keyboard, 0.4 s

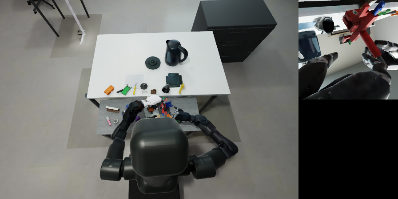R 159 969 347, -50 19 84, -86 -22 -46, 44, tips 0 95 168, -4 159 182, -10 98 117, -31 99 119, -48 100 120. L 86 966 364, 56 80 -20, 73 -37 58, 17, tips -7 114 157, -7 158 166, 8 110 110, 33 113 109, 41 114 111. Camera 1092, -1 92 40, 100 2 0

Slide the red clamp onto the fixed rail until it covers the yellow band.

R> a27 f7 s6 i9 q5 l11 x2 L> a1 x17
